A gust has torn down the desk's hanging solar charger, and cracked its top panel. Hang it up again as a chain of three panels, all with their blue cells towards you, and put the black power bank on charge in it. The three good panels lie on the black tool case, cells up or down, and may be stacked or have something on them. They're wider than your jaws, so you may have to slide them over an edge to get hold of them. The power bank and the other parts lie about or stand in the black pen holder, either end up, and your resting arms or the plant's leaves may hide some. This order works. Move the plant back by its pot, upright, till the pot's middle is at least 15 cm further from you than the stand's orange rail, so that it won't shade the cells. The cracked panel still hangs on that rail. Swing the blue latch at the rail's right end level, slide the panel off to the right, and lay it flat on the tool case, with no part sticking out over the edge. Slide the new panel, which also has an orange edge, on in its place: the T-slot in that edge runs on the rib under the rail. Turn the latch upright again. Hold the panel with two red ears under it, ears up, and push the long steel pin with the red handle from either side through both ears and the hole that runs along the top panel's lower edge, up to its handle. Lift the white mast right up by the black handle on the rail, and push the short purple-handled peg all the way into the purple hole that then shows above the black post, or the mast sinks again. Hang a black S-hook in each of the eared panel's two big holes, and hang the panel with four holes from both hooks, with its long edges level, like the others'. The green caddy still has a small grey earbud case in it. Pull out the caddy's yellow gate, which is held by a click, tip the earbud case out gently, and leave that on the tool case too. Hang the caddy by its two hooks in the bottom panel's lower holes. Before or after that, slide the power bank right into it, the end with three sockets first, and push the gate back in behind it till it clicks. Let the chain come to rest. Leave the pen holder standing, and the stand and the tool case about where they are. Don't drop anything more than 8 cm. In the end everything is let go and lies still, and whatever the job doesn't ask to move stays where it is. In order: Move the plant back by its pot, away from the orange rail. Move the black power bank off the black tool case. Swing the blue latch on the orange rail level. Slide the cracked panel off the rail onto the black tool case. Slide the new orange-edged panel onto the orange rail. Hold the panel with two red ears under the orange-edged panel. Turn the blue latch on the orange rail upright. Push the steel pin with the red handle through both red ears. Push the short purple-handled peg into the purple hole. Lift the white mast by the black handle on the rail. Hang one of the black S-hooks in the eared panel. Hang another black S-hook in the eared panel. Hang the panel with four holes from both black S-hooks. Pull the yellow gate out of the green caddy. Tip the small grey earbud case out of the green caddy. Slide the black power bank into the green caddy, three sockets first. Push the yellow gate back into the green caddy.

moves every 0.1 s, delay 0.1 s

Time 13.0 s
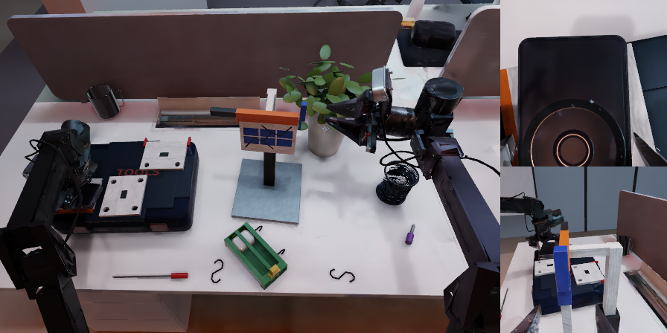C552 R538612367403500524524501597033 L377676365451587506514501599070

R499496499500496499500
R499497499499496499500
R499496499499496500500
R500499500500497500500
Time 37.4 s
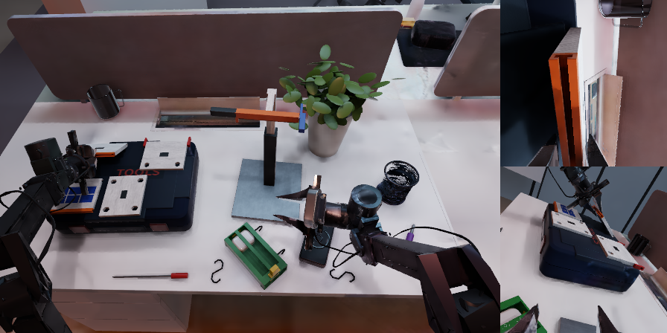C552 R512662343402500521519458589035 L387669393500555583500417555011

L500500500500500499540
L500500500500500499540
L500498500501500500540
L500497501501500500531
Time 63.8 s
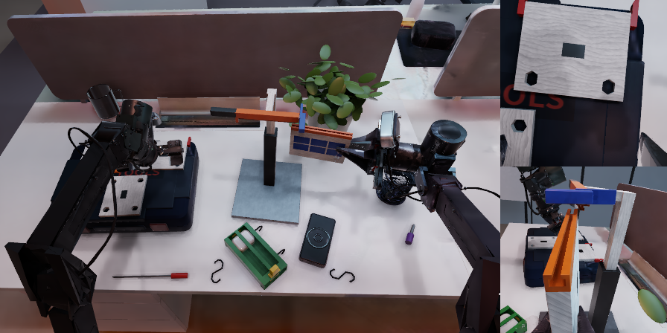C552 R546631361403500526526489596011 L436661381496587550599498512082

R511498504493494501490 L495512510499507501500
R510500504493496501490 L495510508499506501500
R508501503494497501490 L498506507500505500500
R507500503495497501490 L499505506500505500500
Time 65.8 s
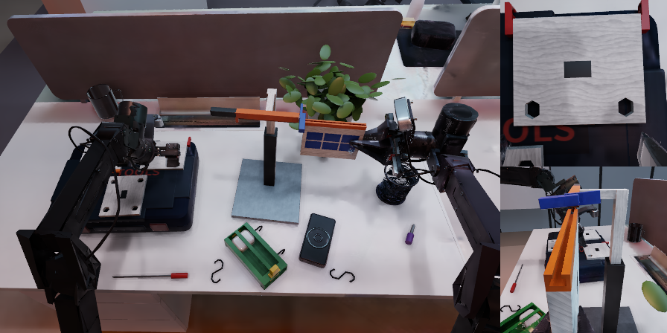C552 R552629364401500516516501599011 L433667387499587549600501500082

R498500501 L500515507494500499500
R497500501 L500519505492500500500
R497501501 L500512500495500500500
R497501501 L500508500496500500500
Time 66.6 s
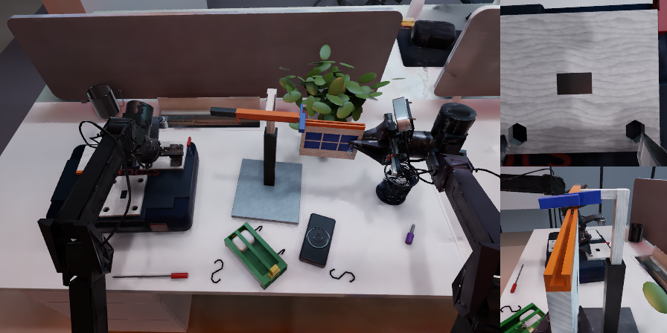C552 R552629364401500516516502599011 L433675391499591541600501500082

R496501502 L500507500
R495500502501500499490 L500508501
R496500501 L500506501
R498500501 L500503500
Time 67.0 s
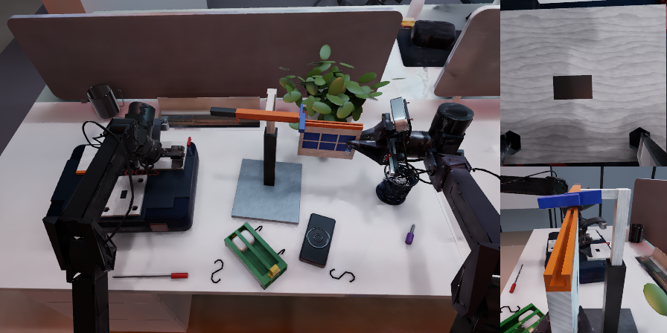C552 R551629364401500515515501599011 L433678392499592539600501500082

hold
hold
R499501501
hold
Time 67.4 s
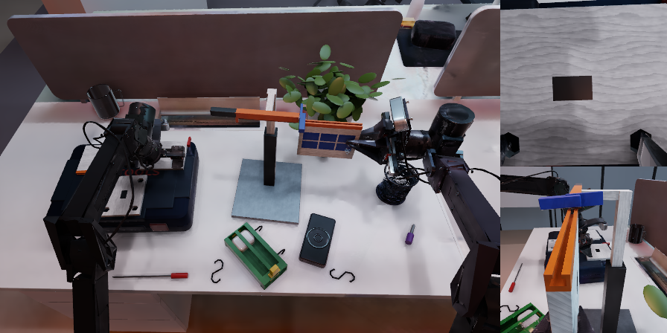C552 R551629364401500515515500599011 L433678392499592539600501500082

hold
hold
hold
hold
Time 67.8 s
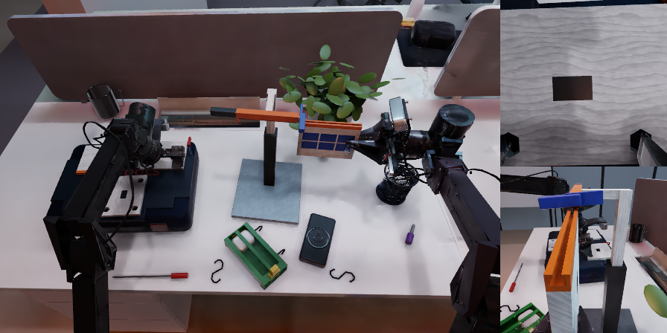C552 R550629364401501515515500599011 L433678392499592540600501500082

hold
hold
hold
hold
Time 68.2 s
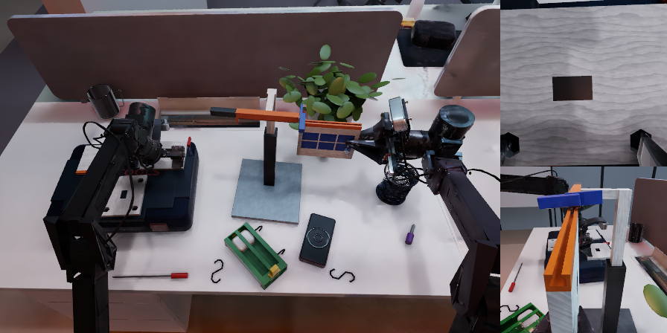C552 R550629364401501515515500599011 L433678392499592540600501500082

L500501500499500500486
L500500500499500500486
L500501500499500500491
L500501499500500500494
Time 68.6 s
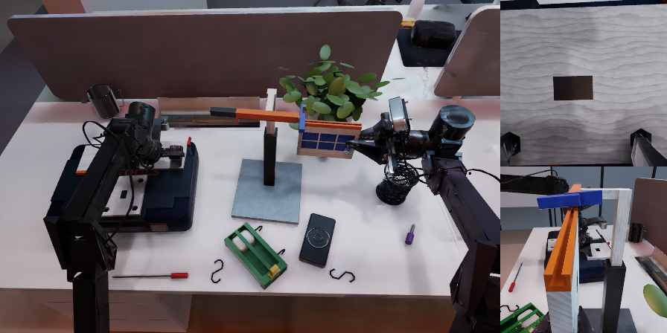C552 R550629364401501515515500599011 L433678392499592539600501500074

L500501499500500500494
L500501500500500500494
L500501500499500500504
hold
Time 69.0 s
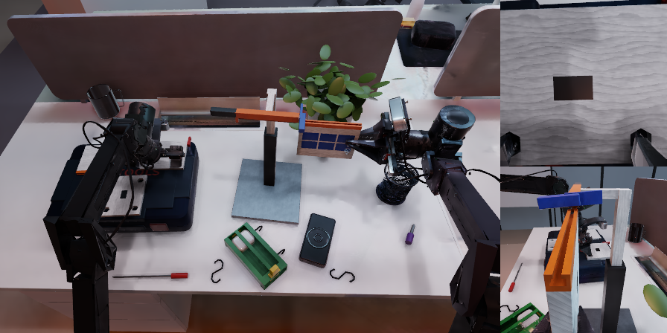C552 R550629364401501515515500599011 L433678392499592539600501500074

hold
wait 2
R499500500
hold
R499500500500501500490
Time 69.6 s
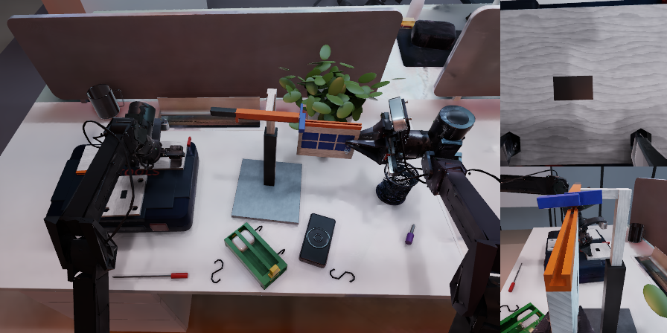C552 R550629364401501515515500599011 L433678392499592539600501500074

R499500500
R498500500
R497498499
R497498499
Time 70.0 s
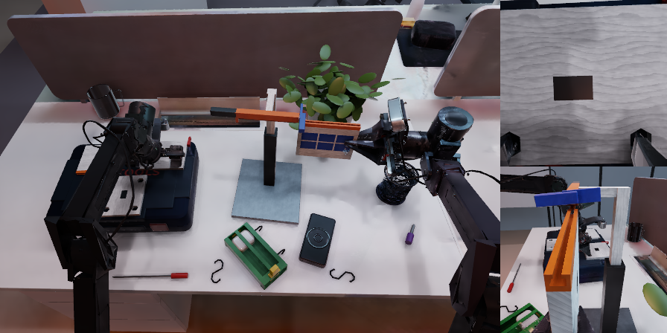C552 R550630364401501516516501599011 L433678392499592539600501500074

R497498499
R498498500
R498498501
R498498500
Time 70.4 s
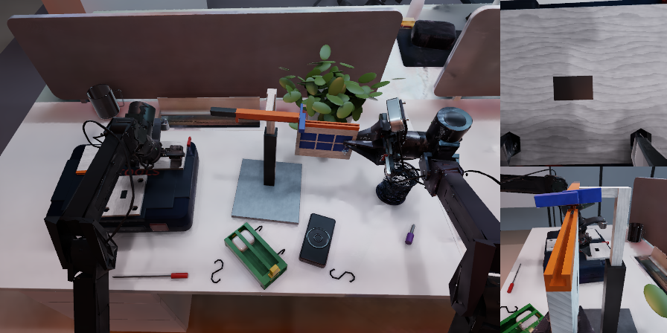C552 R549630364401501516516501599011 L433678392499592539600501500074

R497498498
R497499498
R497500499
R497499500
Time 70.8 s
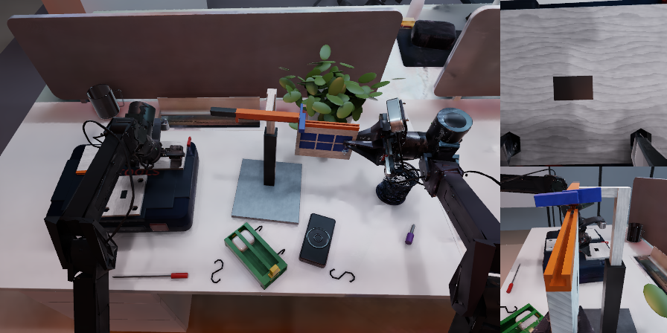C552 R549630364401501516516500599011 L433678392499592539600501500074

R497499501
R495498501
R492498501
R490498501
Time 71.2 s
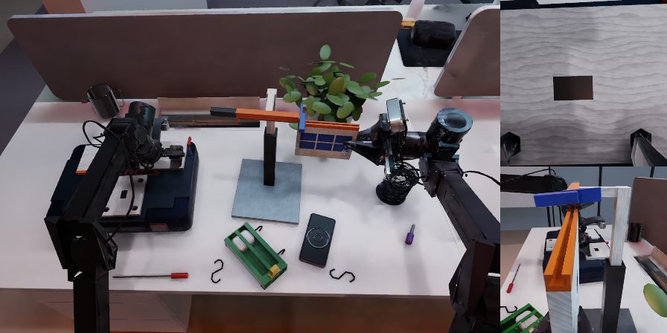C552 R549630364401501516516500599011 L433678392499592539600501500074

R488498501
R500500500
hold
hold
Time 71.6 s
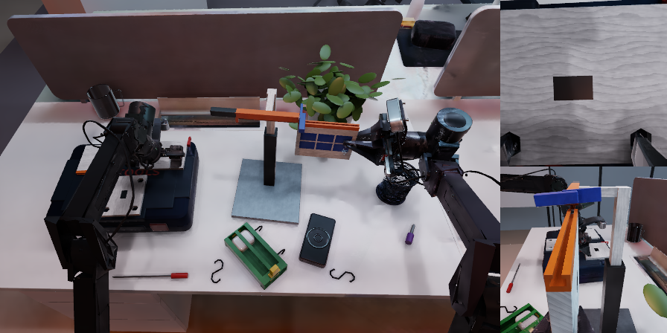C552 R549630364401501516516500599011 L433678392499592539600501500074

hold
R500499500 L501499499500504500500
R501499499 L503497498500507500500
L506497496500515500500
R502499499 L509498494500520500500
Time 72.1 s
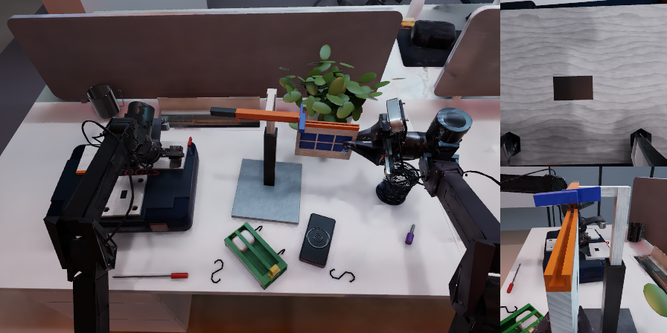C552 R549630364401501516516501599011 L433678392501592539600501495074

R502499499 L510498492500523500500
R502499499 L511497492501524500500
R501499498 L511497489500525500500
R501498498 L511498487500525500500
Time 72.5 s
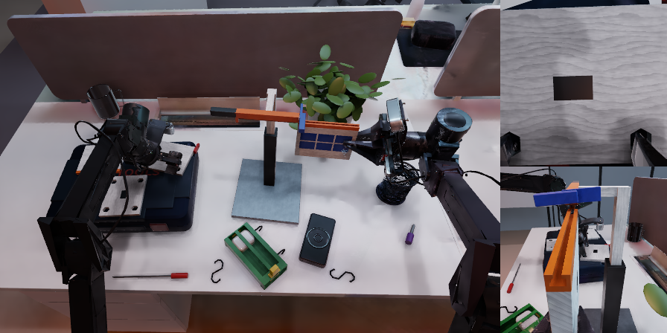C552 R549630364401501516516501599011 L435678390511592538596501471074

R501498498 L510498484500525500500
R500498498 L509498483499525500500
R500498498 L507497482499524500500
R500497498 L506497480499524500500
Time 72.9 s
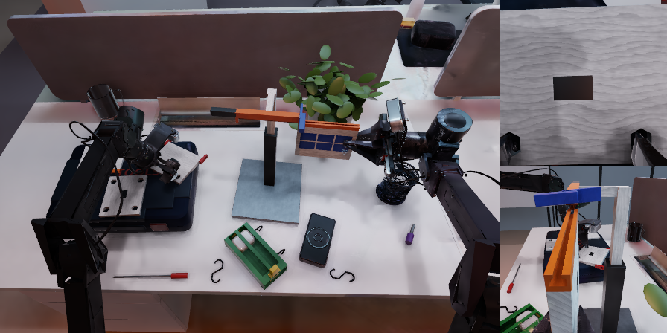C552 R549630364401501516516501599011 L437678386521592534583501445074

R500498498 L505498478499524500500
L503498477499524500500
L501498476499524500500
L500498475499524500500
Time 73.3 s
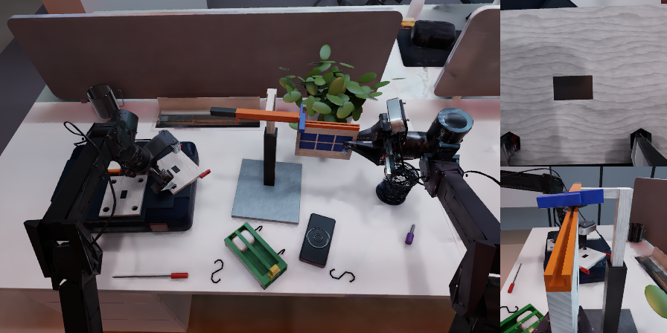C552 R549629364401501516516500599011 L438678380529592527565501424074

L498497474499524500500
L497497473499523501500
L497497472499523501500
L496497472499522501500
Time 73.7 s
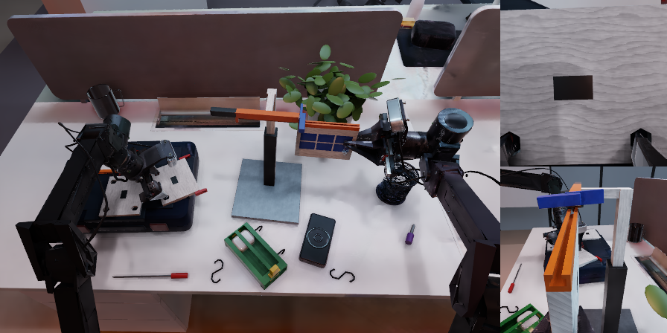C552 R549629364401501516516500599011 L437678372535592517541502409074

L497497480499515500500
L498497482499513500500
L498497482500512500500
L498497481499512500500
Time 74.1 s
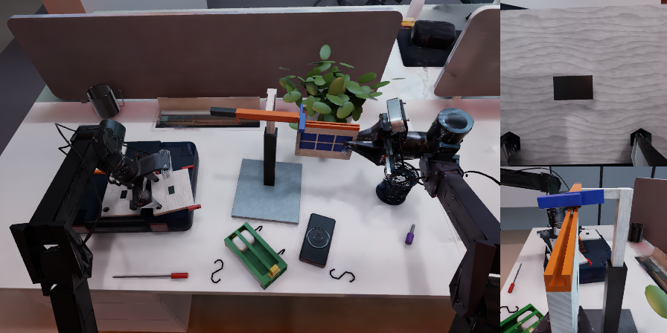C552 R549629364401501516516500599011 L436678366538592510523502403074

L497497484499510500500
L498497488499507501500
L499497489499506501500
L498498488499506501500
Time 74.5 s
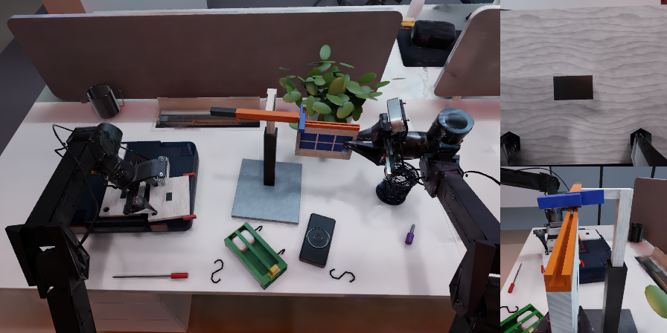C552 R549629364401501516516500599011 L435678362539592506512501401074

L497498487499507501500
L497499487499507501500
L498499489499505501500
L498498493499503501500
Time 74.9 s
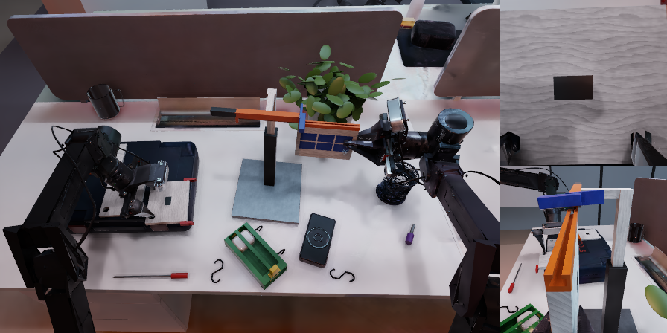C552 R549629364401501516516500599011 L435678360540591503505502400074

L498498495
L498498495
L498498496
L498498496
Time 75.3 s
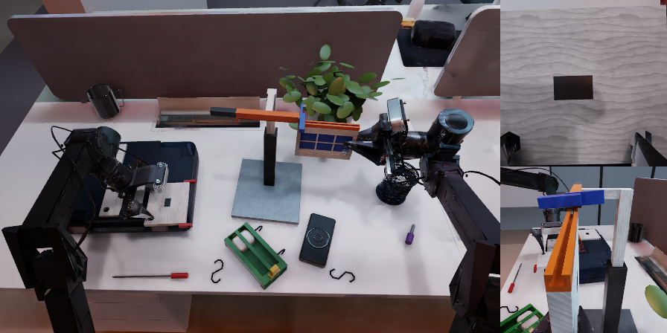C552 R549629364401501516516500599011 L435678359540591503503501400074

L498498496
L498498497
L499499498
hold
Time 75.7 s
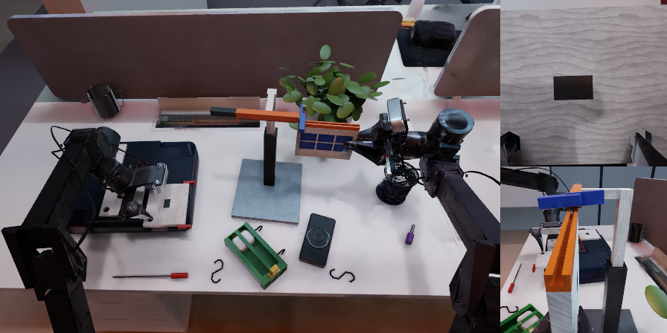C552 R549629364401501516516500599011 L435678358540592501502500400074

hold
hold
hold
L500499501501499500514
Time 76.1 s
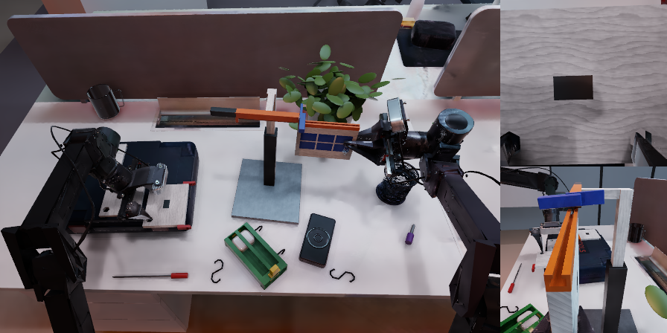C552 R549629364401501516516500599011 L434678358539592501502500400074

L500500501501499500507
L499490502
L497481502
R501500501 L499481498505500503500
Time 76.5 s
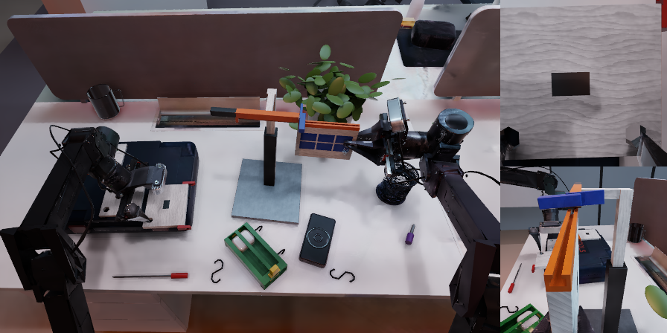C552 R549629364401501516516500599011 L433676357538592501503500400081

L502487495508501506500
L505489495514500510500
L508489497518499511500
L507490498520497511500
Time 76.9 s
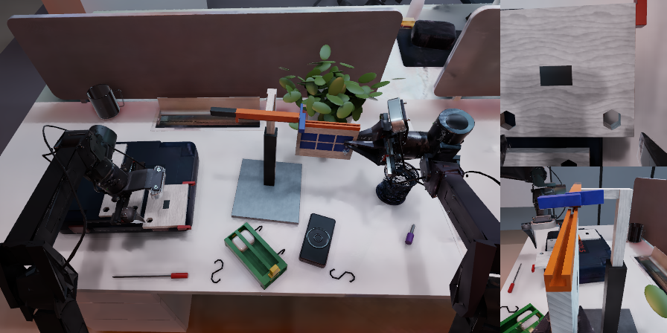C552 R550629364401501516516500599011 L433672353528595510503509400081

R500500501 L507490500521497510500
R501501501 L506490500521495508500
R501501501 L507490500522495506500
L507490500523494504500
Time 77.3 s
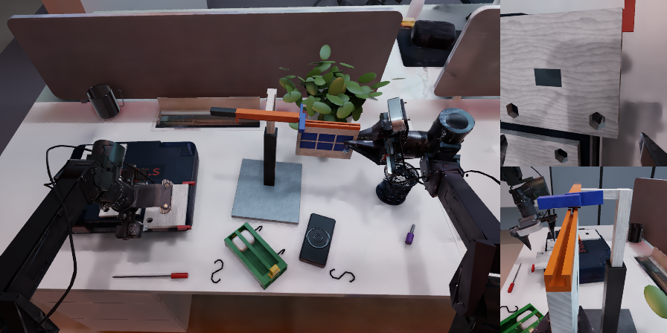C552 R550629364401501516516500599011 L435669348515594532504532405081

L508490501523495503500
L507491501523494503500
L507491500524494502500
L508491500524494501500
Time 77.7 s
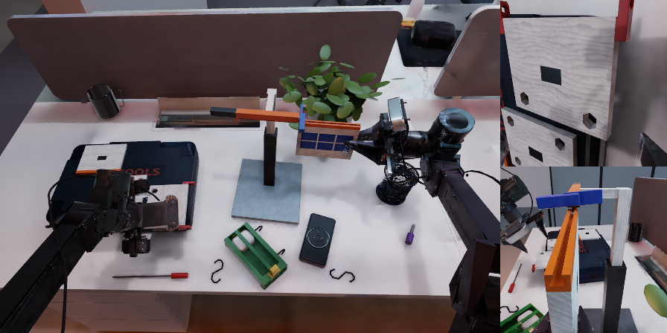C552 R550629364401501516516501599011 L437669343507583555507555417081

L508491501524494500500
L508492500524494499500
L508492499524494499500
L508492499525494497500
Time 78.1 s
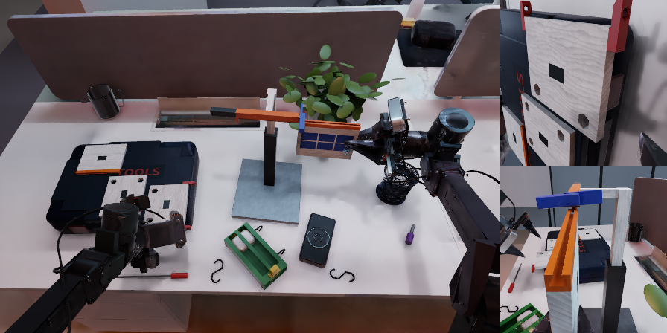C552 R550629364401501516516501599011 L439669339500567574511574434081

L508491499525494495500
L506489503517496495500
L506488503516497494500
L506491500516498493500
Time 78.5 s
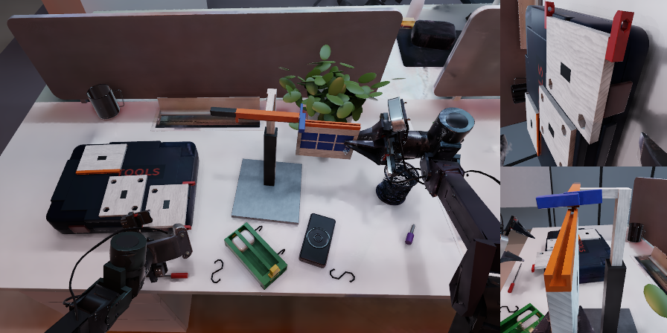C552 R550629364401501516516501599011 L441670337497550587517586452081

L506493498516498493500
L505490502512498494500
L505489502512498494500
L506491500513499493500
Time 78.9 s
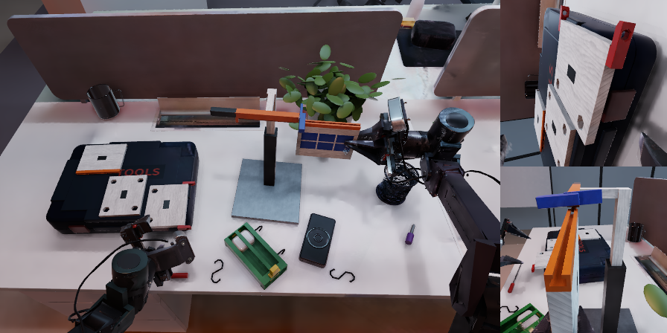C552 R550629364401501516516501599011 L442671335497539592523590463081

L506493498513499492500
L506490500513498492500
L504489502510499494500
L503489503506500496500
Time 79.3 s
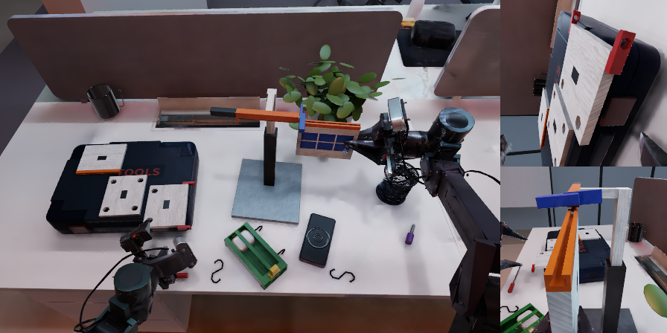C552 R550629364401501516516501599011 L443671333497529596529592473081

L503491503504501497500
L503492503504500498500
L503493503503501498500
L503492503503501498500
